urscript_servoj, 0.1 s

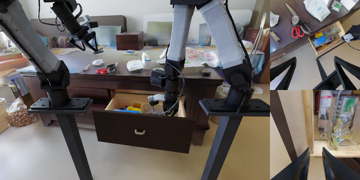R joints 55 121 35 -3 0 -28, 134 -119 388, 0 1 -100, 99 -12 0, 34. L joints 2 61 56 -63 20 33, 229 260 695, 35 -33 -88, -58 -81 7, 98. Camera -408 1 801, 89 7 -45, 6 -100 -3
servoj([0.9551, 2.1157, 0.6049, -0.0530, -0.0039, -0.4959]) # right
rq_move(168) # right
servoj([0.0334, 1.0714, 0.9688, -1.0970, 0.3433, 0.5707]) # left
rq_move(0) # left

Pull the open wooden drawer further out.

servoj([1.0411, 2.1018, 0.5625, -0.0373, -0.0005, -0.3900]) # right
servoj([-0.0378, 1.0480, 0.8546, -0.9778, 0.4285, 0.6804]) # left
